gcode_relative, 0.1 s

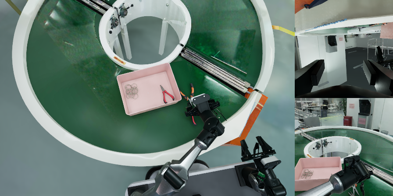R 191 -293 119, 99 4 -16, -3 100 6, 71. L 423 -81 125, 65 -6 -76, -11 98 -17, 70. Camera 246 211 996, 27 -5 -96, -18 -98 0

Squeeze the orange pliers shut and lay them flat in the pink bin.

T2 G91 G1 X0.4 Y-0.7 Z-7.0 A0.6 B-1.0 C0.7 S70.4
